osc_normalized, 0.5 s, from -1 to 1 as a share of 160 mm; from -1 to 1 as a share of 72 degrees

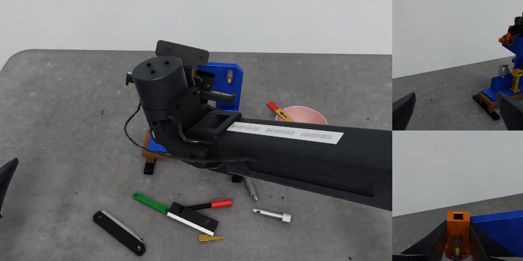R 444 9 253, 98 -7 -18, -11 -98 -19, 20. L 285 301 208, 86 -51 1, -51 -86 1, 81. Camera -39 -9 618, 67 0 -74, 0 -100 0

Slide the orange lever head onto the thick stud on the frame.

[0.004, -0.017, -0.008, 0.096, -0.008, 0.006, 1.00, 0.000, 0.000, 0.000, 0.000, 0.000, 0.000, -0.78]
